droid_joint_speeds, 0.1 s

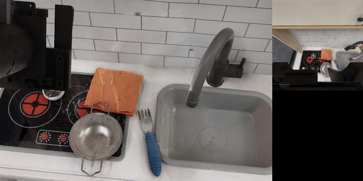R joints 1 74 68 -37 1 1, 343 7 210, 73 1 -68, 0 -100 -1, 74. Camera 74 -158 586, 55 5 -83, 10 -100 0

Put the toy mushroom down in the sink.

[0.16, 0.20, -0.40, 0.64, 0.15, 0.07, 0.07]
